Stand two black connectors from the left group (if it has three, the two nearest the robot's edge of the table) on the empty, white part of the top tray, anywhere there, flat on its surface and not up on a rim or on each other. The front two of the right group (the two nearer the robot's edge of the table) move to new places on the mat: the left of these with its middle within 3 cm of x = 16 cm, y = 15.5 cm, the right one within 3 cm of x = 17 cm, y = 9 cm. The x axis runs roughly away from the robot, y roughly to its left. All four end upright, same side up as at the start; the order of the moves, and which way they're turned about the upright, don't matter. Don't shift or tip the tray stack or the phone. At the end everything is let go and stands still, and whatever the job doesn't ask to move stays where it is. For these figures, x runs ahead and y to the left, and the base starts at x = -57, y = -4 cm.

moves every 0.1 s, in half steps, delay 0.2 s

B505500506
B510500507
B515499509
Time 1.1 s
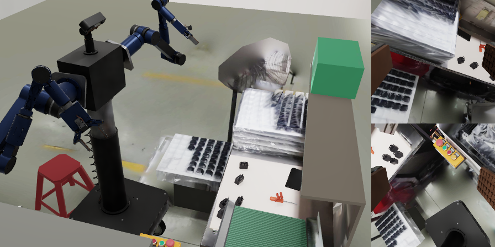C535 R414712522553583486422542453075 L519699745572562470491465407076 E500545

B518499510
B519499511
B519499511
B519499511
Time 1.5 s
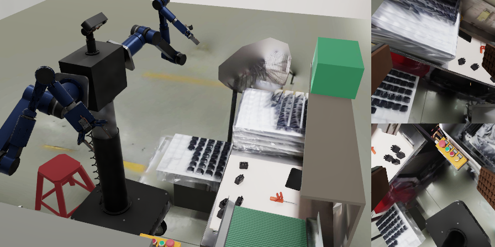C535 R419712522554583487423542452075 L520699745573562471492465407076 E500545

B519499511
B519499511
B519499511
B519499511
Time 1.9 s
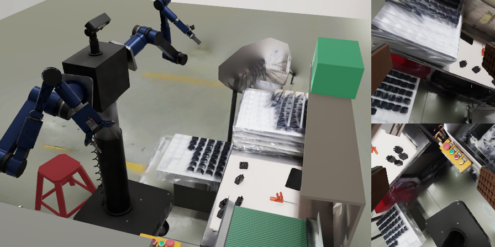C535 R426712520554583488424542450075 L523699746573562472494465407076 E500545

B519499511
B519499511
B519499511
B519499511
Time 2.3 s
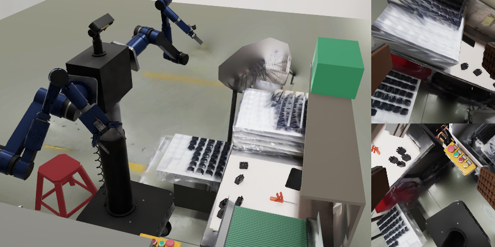C535 R433712519554583489425542449075 L525699747574562474496465406076 E500545

B519499511
B520499510
B520499511
B520499511
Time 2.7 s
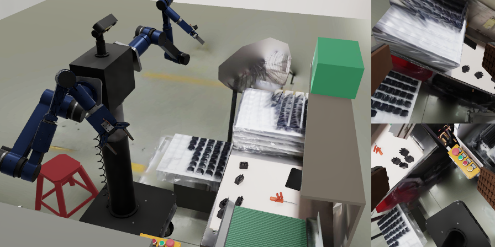C535 R440712518554583490426542447075 L528699747574562475498465406076 E500545

B519499511
B519500511
B519500511
B519500511
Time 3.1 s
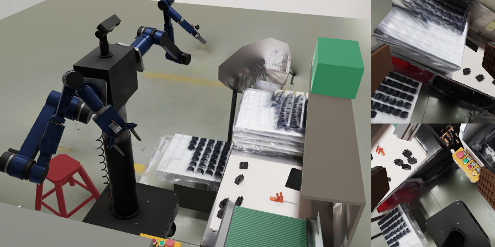C535 R448712516555583491427542446075 L530699748575562477500465406076 E500545

B519500511
B519500511
B519500511
B519500511
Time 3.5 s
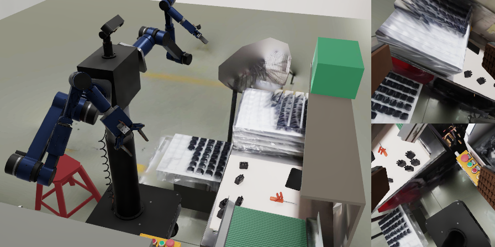C535 R455712516555583492428542444075 L533699749575562478502465406076 E500545

B519500510
B520500510
B520500511
B520500511
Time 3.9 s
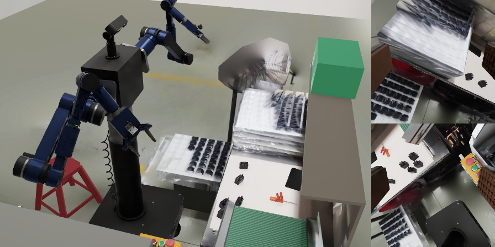C535 R462712515555583493429542443075 L535699749576562480504465406076 E500545

B519500511
B519500511
B519500511
B519500511
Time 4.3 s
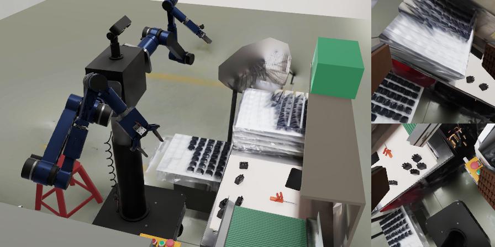C535 R469712514555583494431542441075 L538699750576562481506465407076 E500545

B519500511
B519500511
B519500511
B519500511
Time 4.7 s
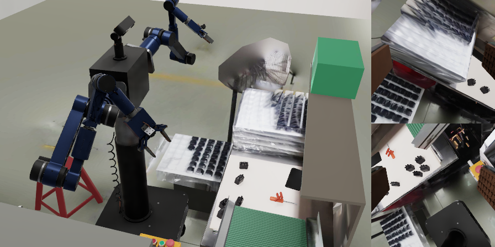C535 R477712514555583496432542440075 L540699751577562483508465407076 E500545

B520500511
B520499511
B520499511
B519500511
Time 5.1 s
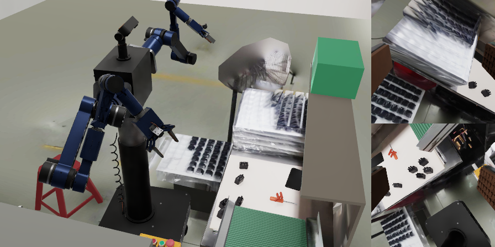C535 R484712514555583497433542439075 L543699752577562485510465407076 E500545

B519500511
B519500511
B519500510
B520500511
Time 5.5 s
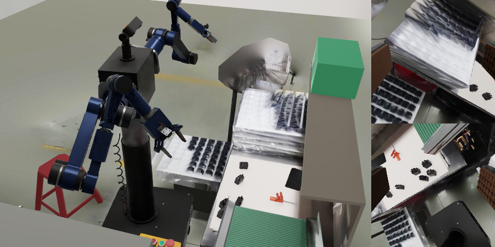C535 R491712514555583498434542437075 L545699753577562486511465407076 E500545

B520500511
B520500511
B519500511
B519500511
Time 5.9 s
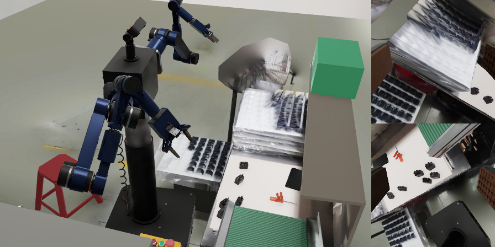C535 R499712514555583499436542436075 L548699755578562488513465407076 E500545

B519499510
B519499511
B519499511
B519500511
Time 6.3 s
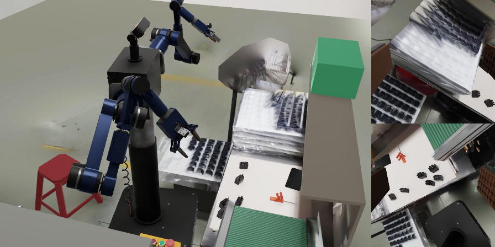C535 R506712514555583500437542435075 L550699756578562489515465408076 E500545

B519500511
B520500511
B520500511
B520500511
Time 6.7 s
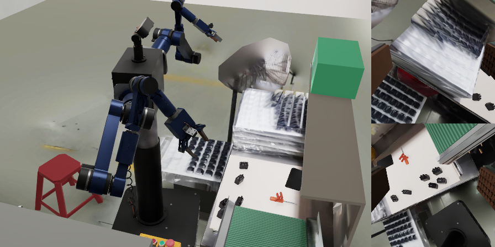C535 R513712514555583501438542433075 L552699757578562491517465408076 E500545

B519500511
B519500511
B519500511
B519500511
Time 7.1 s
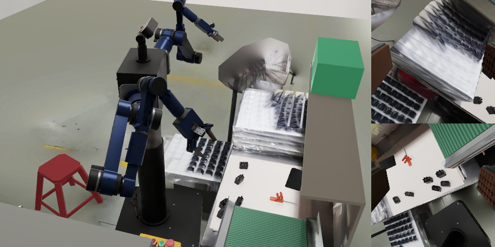C535 R521712515555583502440542432075 L555699758578562493519465408076 E500545

B520499510
B520499510
B520499511
B519500511
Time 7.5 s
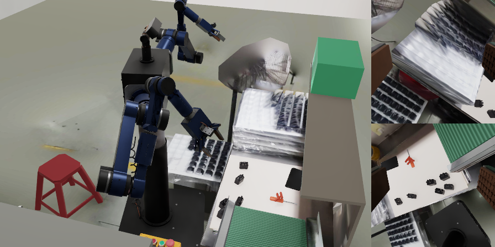C535 R528712516555583504441542431075 L557699760578562494521465409076 E500545

B514500508
B509500505
hold
hold
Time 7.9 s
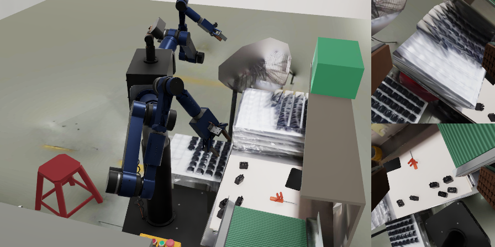C535 R535712516555583505443542430075 L559699761578562496523465409076 E500545

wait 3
L500500502
L504494506502498500500
L509488513504498500500
L511484519506498500500
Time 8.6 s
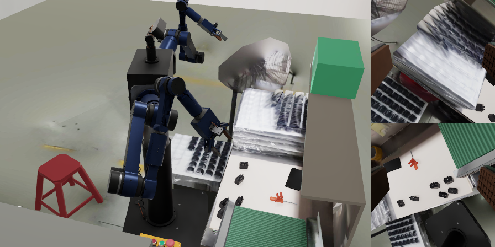C535 R536712516555583505443542430075 L559699761579562496523465409076 E500545

L515476523508496500500
L520470527512496499500
L524464529514496499500
L528458528514494499500
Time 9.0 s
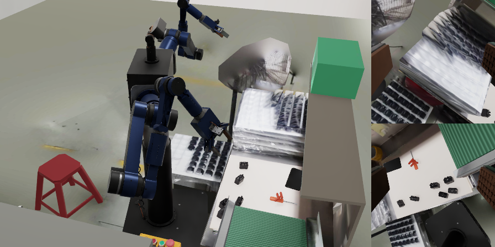C535 R536712516555583505443542430075 L562694765579561501525470408076 E500545

L534454526516496499500
L541448520520498501500
L549446513520498501500
L556444503522498501500
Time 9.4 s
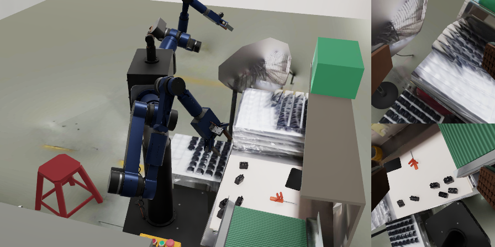C535 R536712516555583505443542430075 L569684771579560511528480406076 E500545

L562446490522500501500
L571450478524504501500
L580458463524506503500
L589466447524508505500
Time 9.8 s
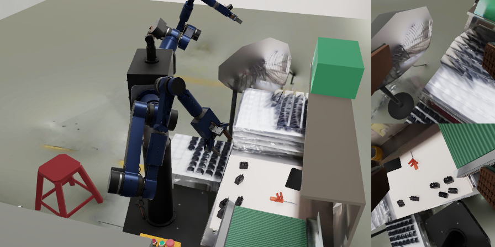C535 R536712516555583505443542429075 L582672771580557520528495404076 E500545

L594480430524512505500
L601496410524514505500
L602516396522514507500
L603538378522518507500
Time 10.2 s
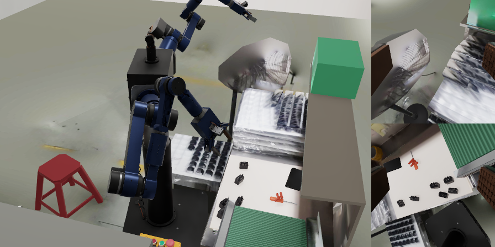C535 R536712516555583505443542429075 L602665758580555524521513403076 E500545

L598564364523522509500
L594590354519524513500
L581612349515524513500
L567636342515524515500
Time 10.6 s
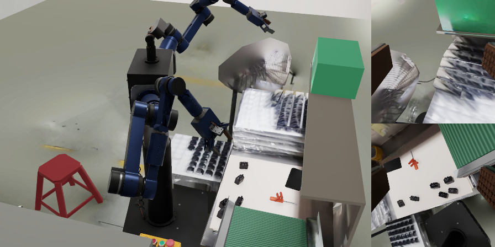C535 R536712516555583505443542429075 L625674732581555521506529404076 E500545

L548656335513526517500
L528676334509526518500
L506688335507526518500
L482696337505526520500
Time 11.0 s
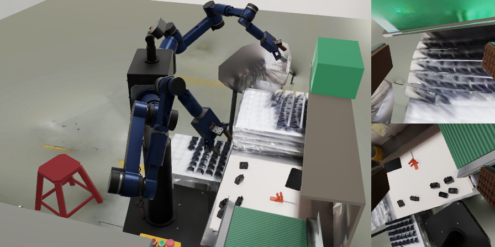C535 R536712516555583505443542429075 L639703697577562512484537408076 E500545

L459702344501526522500
L435702346499526522500
L415698357497524522500
L400686366497522522500
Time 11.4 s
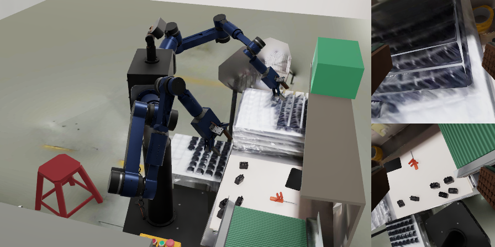C535 R536712516555583505443542429075 L635745662569573498462534414076 E500545

L382676375495520522500
L373662385493518522500
L370642397493518520500
L370624407493516520500
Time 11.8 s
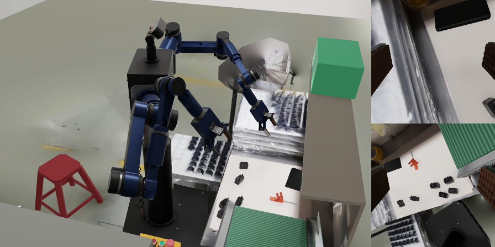C535 R536712516555583505443542429075 L614783634555582485444524421076 E500545

L371606417493514518500
L382586431493512516500
L392572440495510514500
L409556451497506512500
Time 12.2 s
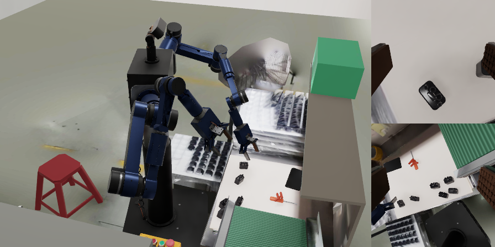C535 R536712516555583505443542429075 L587809614541588475433510427076 E500545

L426542462497506510500
L448528475496504506500
L471514486
L490504495
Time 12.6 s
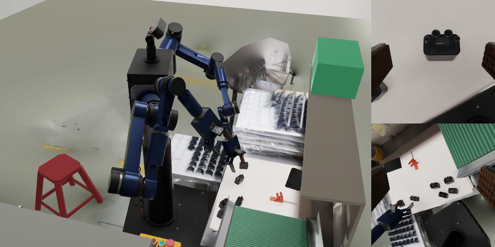C535 R536712516555583505443542429075 L569820604532590470428502430076 E500545

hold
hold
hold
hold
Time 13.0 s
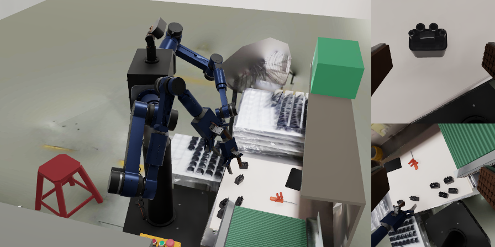C535 R536712516555583505443542429075 L566821603531590470428501431076 E500545

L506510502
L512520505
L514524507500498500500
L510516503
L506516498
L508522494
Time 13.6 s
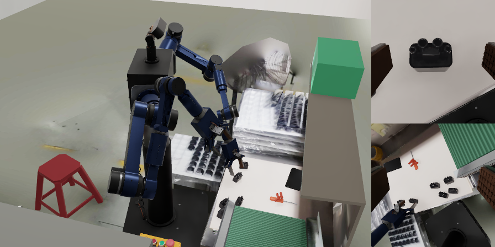C535 R536712516555583505443542429075 L569825604531590470429501430076 E500545

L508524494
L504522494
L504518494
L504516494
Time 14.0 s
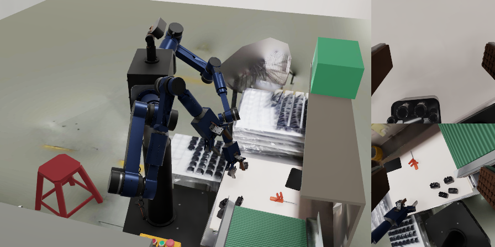C535 R536712516555583505443542429075 L571829603532590470429502430076 E500545

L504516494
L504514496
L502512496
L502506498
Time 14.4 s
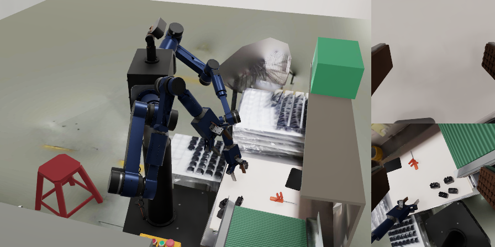C535 R536712516555583505443542429075 L572832602532590470429501430076 E500545

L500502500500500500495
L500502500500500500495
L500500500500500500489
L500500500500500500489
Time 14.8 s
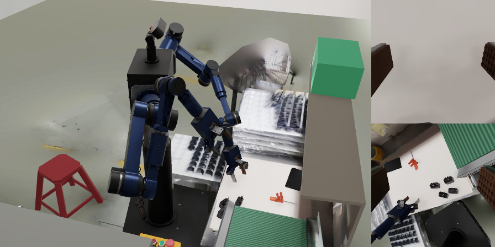C535 R536712516555583505443542429075 L572834601531590470429501430073 E500545

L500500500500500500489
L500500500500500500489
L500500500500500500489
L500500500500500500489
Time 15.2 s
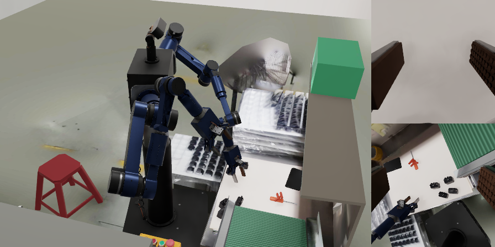C535 R536712516555583505443542429075 L572834601531590470429501430058 E500545

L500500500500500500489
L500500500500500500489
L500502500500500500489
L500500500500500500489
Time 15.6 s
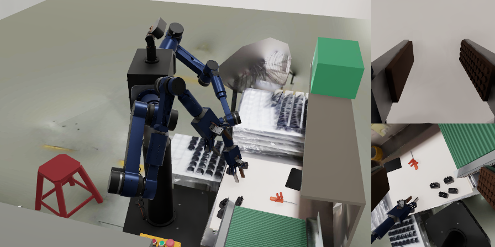C535 R536712516555583505443542429075 L572834601531590470429501430040 E500545

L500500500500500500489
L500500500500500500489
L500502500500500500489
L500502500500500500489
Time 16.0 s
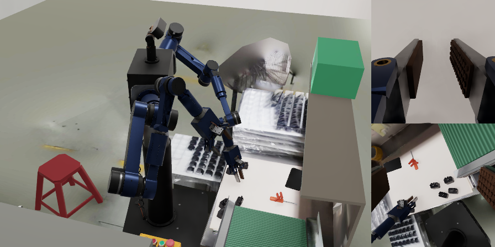C535 R536712516555583505443542429075 L572834601531590470429501430023 E500545

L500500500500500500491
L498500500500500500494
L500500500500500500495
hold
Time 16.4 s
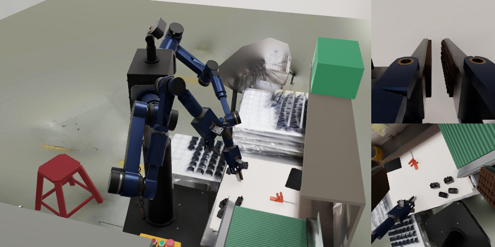C535 R536712516555583505443542429075 L572834601531590470429501430007 E500545

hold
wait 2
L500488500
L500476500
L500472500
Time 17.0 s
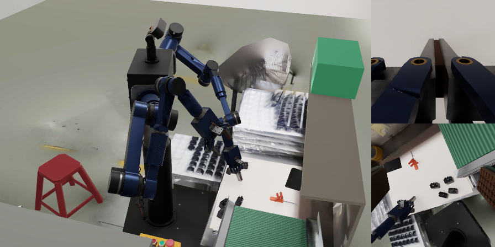C535 R536712516555583505443542429075 L572833601531590470429501430000 E500545

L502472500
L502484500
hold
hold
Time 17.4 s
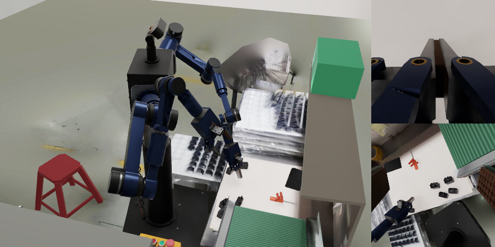C535 R536712516555583505443542429075 L572828601531590470429501430000 E500545

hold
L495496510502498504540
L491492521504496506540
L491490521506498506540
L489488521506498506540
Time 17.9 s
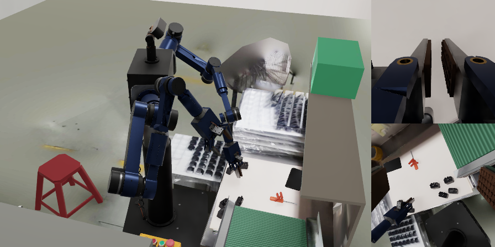C535 R536712516555583505443542429075 L571828603530591471429501429019 E500545

L493490514504498504534
L493492516504498506521
L489490521504498506508
L491488523506498506500
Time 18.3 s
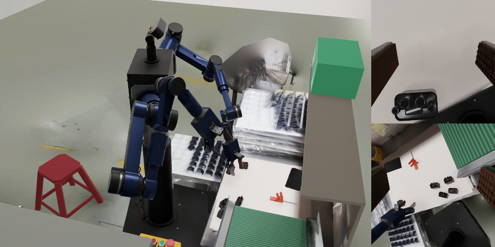C535 R536712516555583505443542429075 L568826607526593476431501428071 E500545

L491490523506496506500
L493492514504498504500
L493498514504498504500
L493500516504498506500
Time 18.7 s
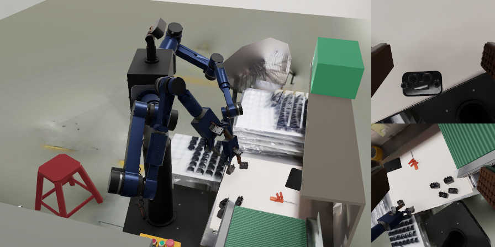C535 R536712516555583505443542429075 L566823612523595480432501426074 E500545

L491500517504498506500
L493502516
L493502514502498504500
L495502512504498506500
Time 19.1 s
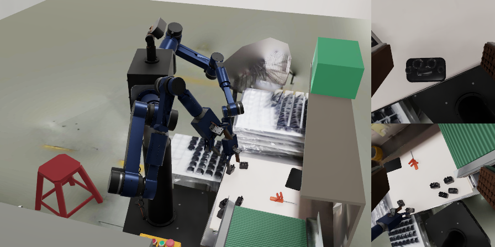C535 R536712516555583505443542429075 L564823615519597483433501425074 E500545

L496500508
L496500508502498502500
L497502510
L496502508502500502500
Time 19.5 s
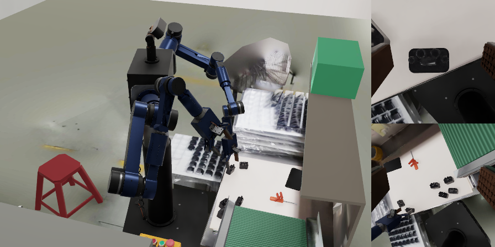C535 R536712516555583505443542429075 L563823618517598486434500425074 E500545

L496500508
L496500506502500502500
L498502506
L496500506502498502500
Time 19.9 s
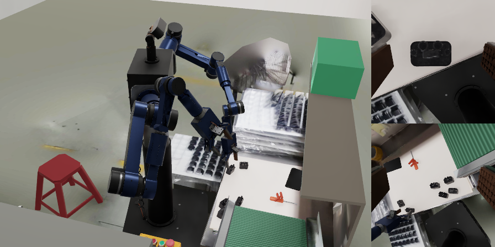C535 R536712516555583505443542429075 L562823619515598487435501424074 E500545

L498500506
L498502504
L498502504500500502500
L498500504
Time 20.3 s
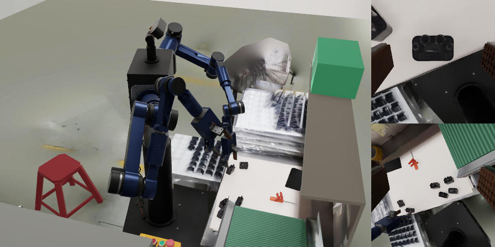C535 R536712516555583505443542429075 L561824621514598489435501424074 E500545

L496500504502500502500
L498500504
L500500504
L498502504
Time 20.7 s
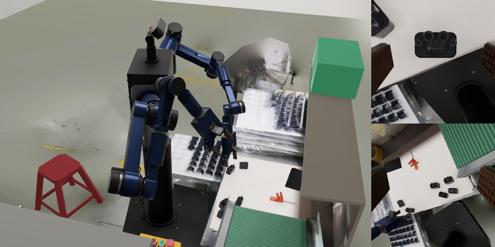C535 R536712516555583505443542429075 L561824622513599490436501423074 E500545

L498502504502498502500
L496500504
L498500504
hold
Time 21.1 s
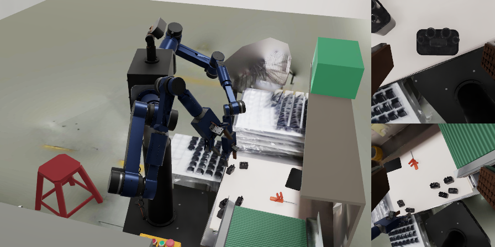C535 R536712516555583505443542429075 L561824623513599491436501423074 E500545

hold
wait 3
L502512498
L504524496500502502500
L504526498
